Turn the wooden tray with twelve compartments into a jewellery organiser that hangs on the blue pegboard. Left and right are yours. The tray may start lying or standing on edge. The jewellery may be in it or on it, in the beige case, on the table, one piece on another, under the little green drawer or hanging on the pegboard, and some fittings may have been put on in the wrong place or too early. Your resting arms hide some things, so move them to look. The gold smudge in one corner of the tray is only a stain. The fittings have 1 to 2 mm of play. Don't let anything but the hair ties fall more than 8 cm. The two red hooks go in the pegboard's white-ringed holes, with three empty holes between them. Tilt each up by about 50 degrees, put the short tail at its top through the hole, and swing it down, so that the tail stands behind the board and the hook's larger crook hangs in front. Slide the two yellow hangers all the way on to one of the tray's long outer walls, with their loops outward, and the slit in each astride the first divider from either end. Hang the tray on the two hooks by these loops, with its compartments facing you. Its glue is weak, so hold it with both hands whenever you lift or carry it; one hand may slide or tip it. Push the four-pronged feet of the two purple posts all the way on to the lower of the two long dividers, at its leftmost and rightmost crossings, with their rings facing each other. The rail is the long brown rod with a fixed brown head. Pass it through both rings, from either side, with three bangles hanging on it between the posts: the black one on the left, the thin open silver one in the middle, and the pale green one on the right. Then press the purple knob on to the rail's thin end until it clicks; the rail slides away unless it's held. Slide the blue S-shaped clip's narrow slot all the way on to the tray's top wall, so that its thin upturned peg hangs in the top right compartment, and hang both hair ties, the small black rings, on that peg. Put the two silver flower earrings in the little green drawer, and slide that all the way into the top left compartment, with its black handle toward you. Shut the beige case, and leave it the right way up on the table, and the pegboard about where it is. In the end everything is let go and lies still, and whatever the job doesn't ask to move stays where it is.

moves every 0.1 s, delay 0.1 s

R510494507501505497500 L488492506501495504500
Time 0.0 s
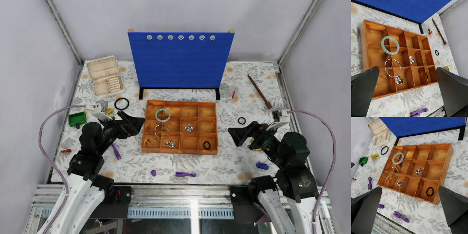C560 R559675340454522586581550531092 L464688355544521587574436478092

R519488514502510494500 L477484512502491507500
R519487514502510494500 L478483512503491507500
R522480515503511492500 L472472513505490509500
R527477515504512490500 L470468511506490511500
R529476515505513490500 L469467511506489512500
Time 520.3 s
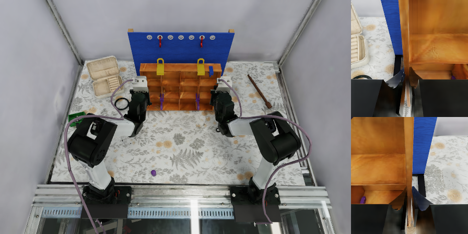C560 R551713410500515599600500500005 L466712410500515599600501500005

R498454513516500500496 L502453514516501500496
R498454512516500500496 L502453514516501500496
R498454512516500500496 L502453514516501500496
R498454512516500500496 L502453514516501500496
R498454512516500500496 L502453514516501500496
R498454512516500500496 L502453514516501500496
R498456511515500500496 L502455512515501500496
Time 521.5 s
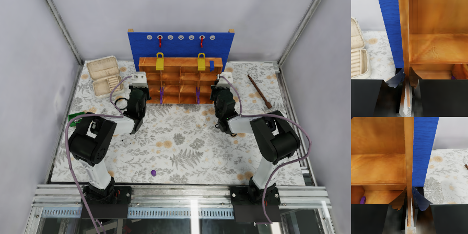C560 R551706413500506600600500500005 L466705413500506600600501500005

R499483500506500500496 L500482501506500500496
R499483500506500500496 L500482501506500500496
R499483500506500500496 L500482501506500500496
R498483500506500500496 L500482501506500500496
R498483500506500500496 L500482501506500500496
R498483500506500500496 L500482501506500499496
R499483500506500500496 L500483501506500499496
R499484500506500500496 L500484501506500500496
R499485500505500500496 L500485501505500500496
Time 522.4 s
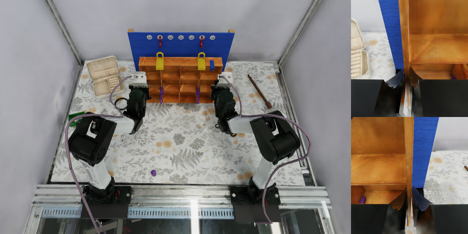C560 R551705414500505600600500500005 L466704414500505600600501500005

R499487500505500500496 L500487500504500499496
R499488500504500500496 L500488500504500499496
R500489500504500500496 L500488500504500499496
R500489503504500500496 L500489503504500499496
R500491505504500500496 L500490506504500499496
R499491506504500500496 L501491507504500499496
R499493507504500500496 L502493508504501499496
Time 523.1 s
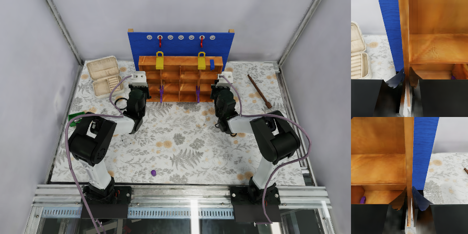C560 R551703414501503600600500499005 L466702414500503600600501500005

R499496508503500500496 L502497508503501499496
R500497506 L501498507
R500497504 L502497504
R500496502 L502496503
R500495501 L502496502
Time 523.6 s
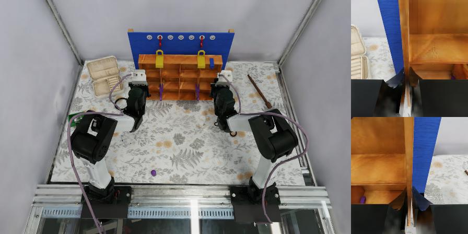C560 R551704416501502600600500499005 L465703416500502600600501500005

R500495501 L502496502
R500495501 L502496502
R500495501 L502496502
R500495502 L502496502
R500496501 L502496502
R500497501 L502497501
R499498501 L501498501
L501498500
hold
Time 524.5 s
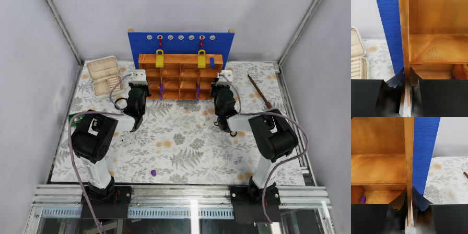C560 R551703416501501600600499499005 L466702417501501600600500499005

hold
R499498503 L501498503
R500498506 L501498506
R500497509 L502497509
R500498508 L502498508
R499499504 L501500504
R499501501 L501502501
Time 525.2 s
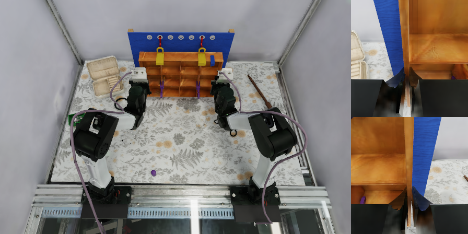C560 R551701419501499600600500499005 L466700419501499600600500499005

R499503500 L501503500
R499503500 L501503499
R499503500 L500503500
R499503500 L500504500
R499503500 L500503499
R499503500 L501503499
R499503500 L501503499
R499503500 L500504500
R499503500 L501504499
R499503500 L500504499
R499503500 L500503499
R499503500 L501503499
R499503499 L501504499
R499503499 L501504499
R499503499 L501504499
R499503499 L501503499
R499502499 L501503499
R499502499 L501503499
R499502499 L501503499
R499502499 L501503499
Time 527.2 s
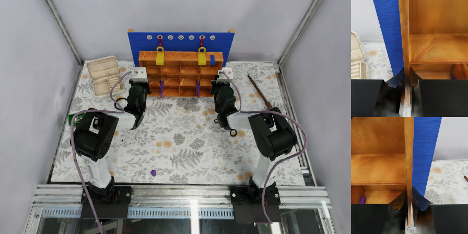C560 R551701419501500600600500499005 L466701419501499600600501499005

L501503499
L501503500
L500502500
L501502500
hold
R500500502 L501501503
R500499505501500499496 L500501506
R500499506 L501501507
R499498505 L500501506
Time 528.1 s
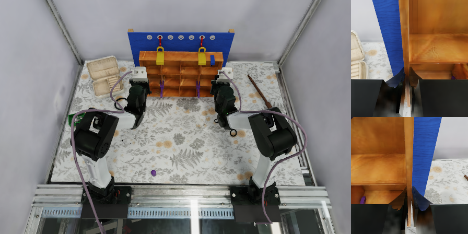C560 R551702420501500600600500499005 L466701420501500600600501499005

R500498503 L500501503
R500498501
R500498501
R500498501
R500498501
R500498501
R500498501
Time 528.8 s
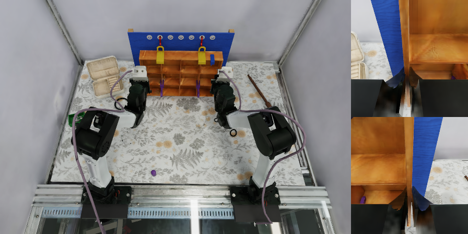C560 R551702420501500600600500499005 L466701421501500600600501499005

R500498501
R500498501
R500498500
R500498500
R500498500
R500497500
R500497500
R501497500
R500497500
R500497500
R500497500
R501497500
R501497500
R500497500
R500497500
R500497500
R500497500
R500497503 L501499503
R500497506 L501499506
R500497507 L500499507
R500497508 L501499508
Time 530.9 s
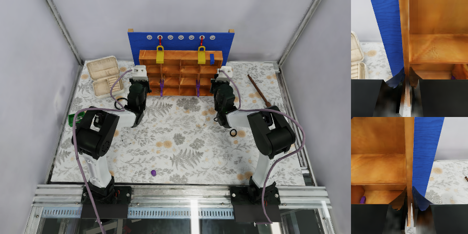C560 R551702422501500600600499499005 L466701422500500600600500500005

R500498508 L500500508500500499496
R500499507 L501500507
R500499508 L501501508
R500500508 L501501508
R500500507 L501501507
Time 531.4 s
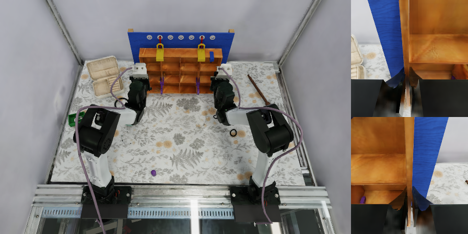C560 R551701425501499600600499499005 L466701425500500600600500500005

R500500507 L501500508
R499500507 L501500508
R500499507 L501500508
R500500505 L500500505
hold
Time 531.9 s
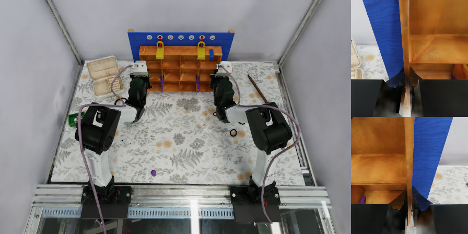C560 R551701427501500600600498499005 L466701428500501600600499500005

hold
hold
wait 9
R500503500 L501502501
R500506500 L501505501
R500506500 L501505500
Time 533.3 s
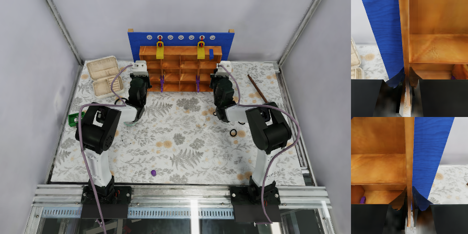C560 R551702428501500600600498499005 L466702428500501600600499500005

R499508499 L501508500
R499510499 L500510500
R499510498 L500510500
R499512498 L500513499
R499514497 L501514499
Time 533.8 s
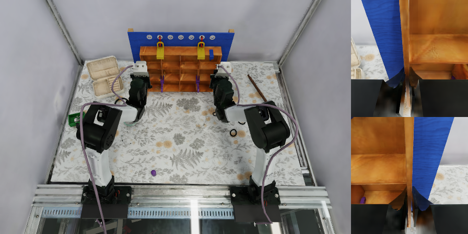C560 R551703428501499600600499499005 L466703428500500600600500500005

R499514497 L500515499
R499514497 L500514498
R499513496 L500514497
R499513496 L500513497
R499513496 L500514497
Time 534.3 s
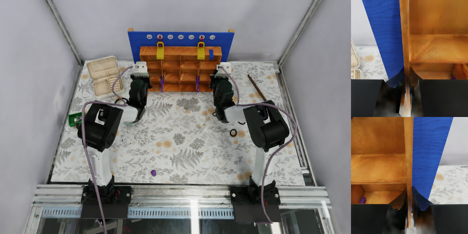C560 R551703429501498600600499499005 L466703429500498600600499500005

R500513496 L500514497
R500513496 L500513497
R499513496 L500513497
R499513496 L500513497
R499516497 L500516499499501500496
R499518498500500500496 L500518500500501500496
R499519498 L500518501
R499518497 L500517500
R499517496 L500516498
R499516496497500500496 L500515498
R499516496497500500496 L501515497
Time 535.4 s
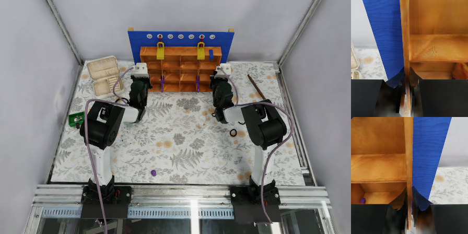C560 R552704429502495600600499498005 L466704430500496600600499500005

R499516496497500500496 L501515497
R499516496497500500496 L501515497
R499516496497500500496 L500515497
R500516496497500500496 L500514498
R500517497 L500516499498501501496
R499519498498500500496 L500518500499502501496
R499520498499500500496 L500519500500502500496
R498520498 L500520501
R499519498 L502519499
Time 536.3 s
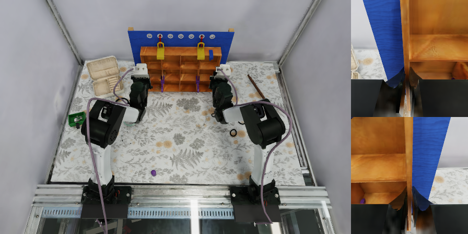C560 R552705430503492600600499497005 L466705430501493600600499499005

R499518497 L502517498498502500496
R499517497497500500496 L502516498497502501496
R499516497497500500496 L501516497497502501496
R499516497497500500496 L502515497496502501496
R499516497496500500496 L502515497496502501496
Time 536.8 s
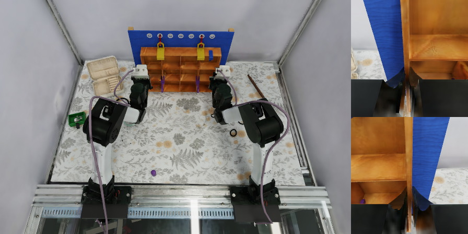C560 R552705430503491600600499497005 L466705431501492600600499499005

R499515496496499500496 L502515497496502501496
R499515496496499500496 L501515497496502500496
R499511496497500500496 L501511497497501500496
R499506496498500500496 L501506497498501500496
R499506496498500500526 L501506497498501500526
R499506496498500500526 L500506497498501500526
R499507496498500500523 L500507497498501500522
R499511496496500500500 L496516495495499501500
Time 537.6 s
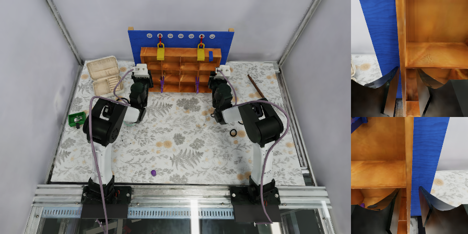C560 R552703430503489599600499497030 L468701432503487599600498497030

R499515495495499501500 L495523494493498502500
R499516495495499501500 L494524494492498502500
R499516495495499501500 L493526494491498502500
R499517495494500501500 L493526494491497502500
R499518495494500501500 L494526494491497502500
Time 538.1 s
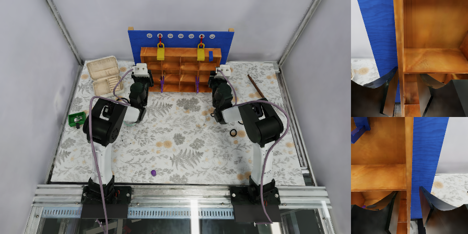C560 R552702430503487599600499497030 L468700432504485599600497496030

R499519495493500500500 L494527494491497502500
R499519495493499500500 L492527495491497502500
R499519495493499500500 L491526495491497502500
R499519495493499500500 L492526495491497502500
R499519495493500501500 L493527494491497502500
R499519495493500501500 L493526494491497502500
R500519495494500500500 L493526494491497502500
R499519495494499500500 L492526495491497502500
R499519495494499500500 L492527495491497502500
R499519495493499500500 L492527495491497502500
R499519495494500500500 L493526494491497502500
R500519495494500500500 L493526494491497502500
R500519495493500500500 L493527494491497502500
R499519495494499501500 L492527495491497502500
R499519495494499501500 L492526494491497502500
R499519495494499500500 L492526495491497502500
R499519495494500500500 L493526494491497502500
R499519495494500500500 L493527494491497502500
R499519495494500500500 L493527494491497502500
R499519495494499501500 L492527495491497502500
R499519495494499501500 L492527495491497502500
R499519495494499500500 L492527495491497502500
R499519495494500500500 L493527494491497502500
R499520487494500500500 L493527486491497502500
R499521478493500500500 L493528477491497502500
R498522464493499501500 L491530463491497502500
R497519452494499501500 L491525451492497502500
R496507454498499502500 L494513453495497501500
R509492462496501501500 L483503460496496502492
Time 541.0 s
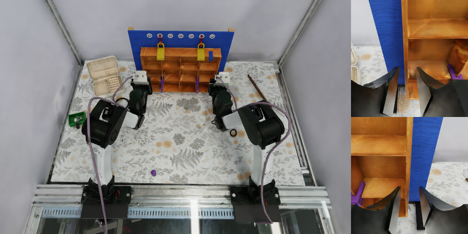C560 R551709420502493600600496498030 L467708421504492600600499496030

R523485470492503500500 L468504467495494503492
R531486474489503498500 L459511470492492505494
R537491476484503497500 L451516475490492507500
R540507477478503496500 L447519481487492508500
R539521477473502495500 L447525482485493509500
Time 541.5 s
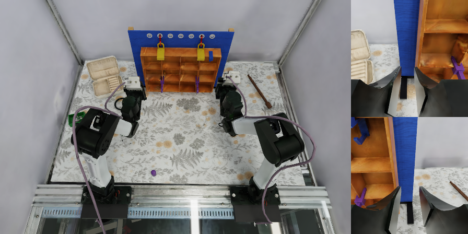C560 R562692413507492599600496493030 L456703414499491600600500501022

R536527472472500496500 L449531481482494509500
R533528468471499497500 L451535479480495509500
R530527466472499499500 L453538478479495508500
R527525462473499501500 L453539475479495507500
R525523459475499502500 L454540473478496506500
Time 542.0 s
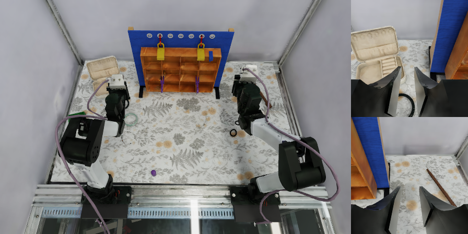C560 R577689404511512599599490490030 L437702412491498600599506509022

R523521458476499503500 L456541471478496506500
R520521454477500505500 L457541469477496504500
R518521452477500506500 L459542466477496503500
R516522451477500506500 L461544464477497502500
R514523449477501507500 L462545460477497501500
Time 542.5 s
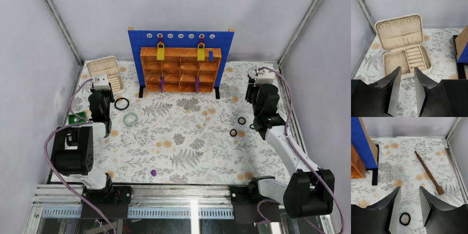C560 R588686391513527595599489490030 L419704406484509598598511515022

R511524447478501508500 L464546458477497500500
R508526445478501508500 L467545457477497498500
R506527443479501509500 L469545454478497497500
R504526442479502509500 L472546451478497495500
R502526443480502510500 L474548450478497494500
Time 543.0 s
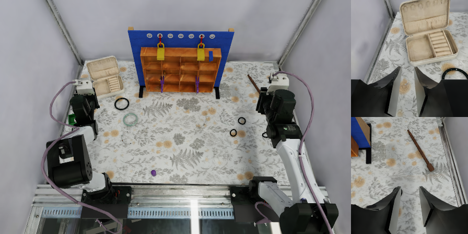C560 R594685374514541590599492488030 L403707396478520595597513519022

R499526442480502510500 L478549448478497493500
R497527441480502511500 L481549447478497491500
R495528442480502511500 L485551445479497490500
R494527456483502510500 L489551445480497488500
R493526471486501508500 L494552448481498488500
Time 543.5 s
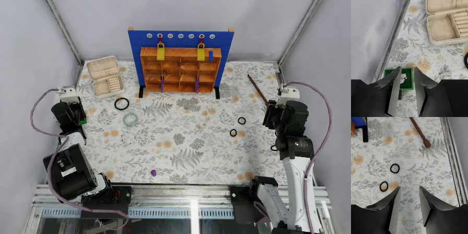C560 R596685357514551585599496486030 L390711383473532591596511525022

R493525482488500507500 L499551453482498487500
R494522488490501506500 L503549459484499488500
R495520490491501506500 L507544465486500489500
R495519491492501506500 L509544470487500490500
R495518492492501506500 L511542474489500491500
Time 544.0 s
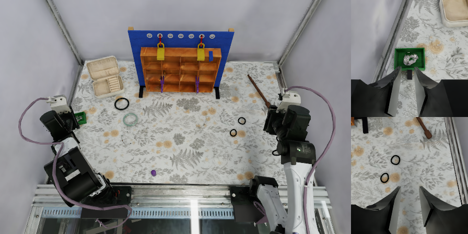C560 R595687354513553584599497487030 L385717374472540587596506528022

R496518492492501505500 L511542477489500491500
R496518492492502505500 L510542478489499491500
R496517492492502505500 L508541480490499492500
R496517492492502505500 L508540480490499492500
R497517492493502505500 L508540480491499493500
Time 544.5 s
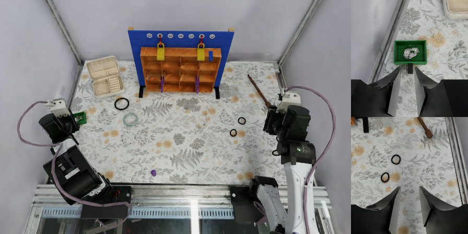C560 R595687354512554584599497487030 L385721372474544586596503528022

R497517492493502505500 L509535482492499493500
R497516492493502505500 L510532483492499494500
R496517493493502505500 L510528484492500494500
R496517493493502505500 L510527484493499495500
R496517493493502505500 L510528484492499495500
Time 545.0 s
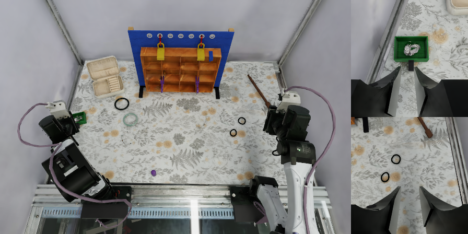C560 R595687354512554584599497487030 L384723372474544586596503528022

R497517492493502505500 L510528484492499495500
R497516492493502505500 L511528483492499494500
R497516493493501504500 L510528483492499494500
R497515494494501504500 L511529483492499494500
R497514494494501504500 L511528484492499494500
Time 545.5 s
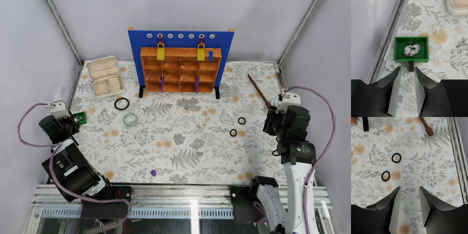C560 R595687354512555583599498487030 L384723372474544586596503528022

R497514494494501503500 L511528484492499494500
R497514494494501503500 L511528483492499494500
R497514495494501503500 L511528483492499494500
R498514495494501503500 L511528483492499494500
R498513495494501503500 L511529483492499494500
R498513495494501503500 L511528484492499494500
R498513495495501503500 L509525485493499495500
R498512494495501503500 L507520488494499496500
R498512494495501503500 L507520488494499496500
